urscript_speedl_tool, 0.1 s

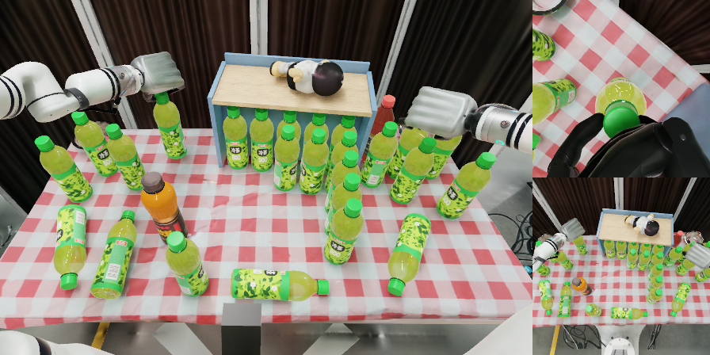R 345 462 523, 11 97 20, -86 -1 50, 46, tips -36 93 116, -53 129 134, -44 85 76, -55 85 59, -71 83 44. L -259 471 663, -14 98 17, 77 0 63, 30, tips 28 97 111, 49 122 134, 51 84 90, 60 82 69, 72 87 49. Camera 704, 0 76 65, 100 0 0

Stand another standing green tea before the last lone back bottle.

speedl(in_tool([-0.008, -0.028, 0.027, 0.00, 0.00, 0.00]), a=5) # right
rq_move(126) # right
set_thumb([0.000, 0.000, 0.000]) # right
set_index([0.000, 0.000, 0.000]) # right
set_middle([0.000, 0.000, 0.000]) # right
set_ring([0.000, 0.000, 0.000]) # right
set_little([0.000, 0.000, 0.000]) # right
speedl(in_tool([-0.040, 0.002, -0.044, 0.02, 0.03, 0.01]), a=5) # left
rq_move(255) # left
set_thumb([0.000, 0.000, 0.000]) # left
set_index([0.000, 0.000, 0.000]) # left
set_middle([0.000, 0.000, 0.000]) # left
set_ring([0.000, 0.000, 0.000]) # left
set_little([0.000, 0.000, 0.000]) # left
